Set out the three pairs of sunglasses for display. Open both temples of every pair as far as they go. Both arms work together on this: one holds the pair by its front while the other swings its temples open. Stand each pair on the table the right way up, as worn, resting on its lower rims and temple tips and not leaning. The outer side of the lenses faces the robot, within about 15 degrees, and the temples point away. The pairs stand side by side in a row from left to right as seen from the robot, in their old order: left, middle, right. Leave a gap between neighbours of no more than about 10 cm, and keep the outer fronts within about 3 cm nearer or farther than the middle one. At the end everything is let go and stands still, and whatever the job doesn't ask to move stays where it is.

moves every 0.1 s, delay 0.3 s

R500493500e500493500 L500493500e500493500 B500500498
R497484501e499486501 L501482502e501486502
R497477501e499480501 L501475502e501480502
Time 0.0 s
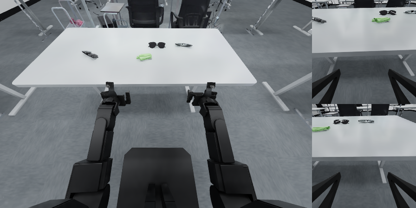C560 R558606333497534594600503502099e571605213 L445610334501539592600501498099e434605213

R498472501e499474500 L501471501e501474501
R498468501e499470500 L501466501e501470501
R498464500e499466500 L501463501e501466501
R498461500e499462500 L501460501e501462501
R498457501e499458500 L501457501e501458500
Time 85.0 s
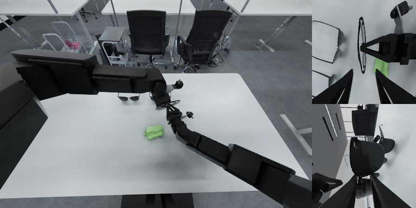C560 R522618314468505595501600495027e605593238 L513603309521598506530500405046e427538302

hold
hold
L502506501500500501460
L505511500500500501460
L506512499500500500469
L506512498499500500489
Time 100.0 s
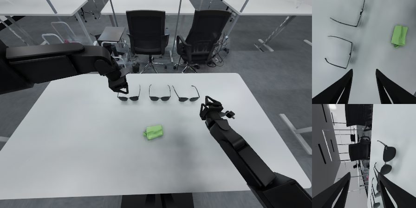C560 R572608317500521598500598479057e612589203 L467592321520598507530500405047e391523281

hold
hold
hold
hold
hold
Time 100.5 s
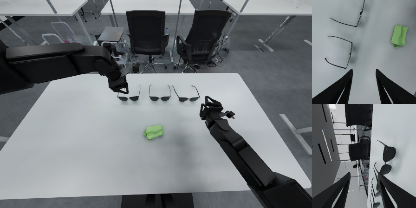C560 R572608317500521598500598479057e612589203 L467592321520598507530500405047e391523281

done
